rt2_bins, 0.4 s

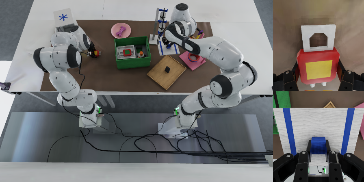R 422 -232 256, 2 0 -100, 12 -99 0, 27. L 502 399 22, 6 -20 -98, 99 12 3, 67. Camera -310 20 1193, 36 -1 -93, 1 -100 1

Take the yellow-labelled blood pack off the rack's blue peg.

0 128 128 128 128 128 128 254 128 128 127 129 129 127 178
